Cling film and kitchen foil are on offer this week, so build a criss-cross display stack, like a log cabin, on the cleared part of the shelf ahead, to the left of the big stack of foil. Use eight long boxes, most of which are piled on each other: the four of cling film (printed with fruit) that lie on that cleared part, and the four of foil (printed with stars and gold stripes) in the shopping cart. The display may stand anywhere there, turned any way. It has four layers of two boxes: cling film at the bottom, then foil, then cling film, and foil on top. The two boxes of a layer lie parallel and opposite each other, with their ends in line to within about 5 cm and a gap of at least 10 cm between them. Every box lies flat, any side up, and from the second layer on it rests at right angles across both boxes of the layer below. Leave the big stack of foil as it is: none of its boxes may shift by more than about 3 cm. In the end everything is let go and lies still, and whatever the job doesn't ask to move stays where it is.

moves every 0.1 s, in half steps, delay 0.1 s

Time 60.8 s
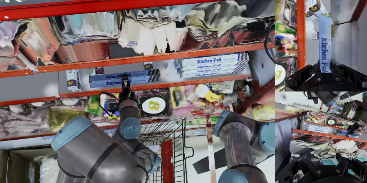C569 R596675374478585548405493468087 L488782376490546588495411546034

L499494504
L500496502
hold
hold
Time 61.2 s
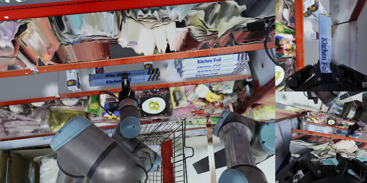C569 R596675374478585548405493468087 L488781377490546588495411546034

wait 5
L501504506
L506508529
L513512563
L518520602
L520524640
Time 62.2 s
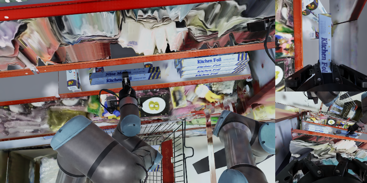C569 R596675374478585548405493468087 L489781380490546588495411545034

L517530676
L509532703498498500490
L496534722
L481534730
